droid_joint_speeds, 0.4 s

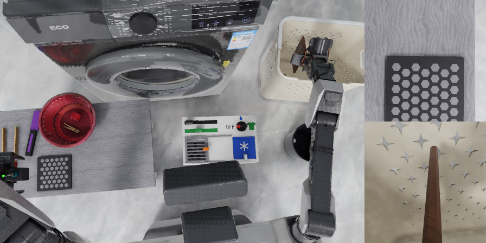R joints -18 161 -144 18 6 5, 583 -530 299, 51 -17 -85, -32 -95 0, 6. L joints 44 91 -82 65 -17 137, 244 480 602, 0 0 -100, -100 7 0, 78. Camera 196 25 1400, 17 -2 -99, -14 -99 0

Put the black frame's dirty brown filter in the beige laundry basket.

[0.01, -0.01, 0.03, -0.02, -0.01, 0.01, 0.64, -0.02, 0.20, 0.37, -0.57, 0.01, -0.02, 0.12]
